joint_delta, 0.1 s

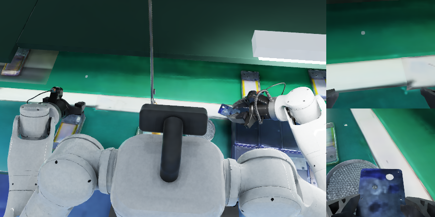R joints -97 -35 94 -110 21 26 63, 382 -200 131, 30 71 -64, 92 -39 1, 44. L joints 121 -59 -124 -125 -30 52 -18, 378 386 121, 76 -6 -64, -9 -100 0, 78. Camera -246 -12 1044, 56 5 -83, 10 -100 0

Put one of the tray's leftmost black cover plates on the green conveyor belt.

R536492478485490528491489 L500500500500500500500501
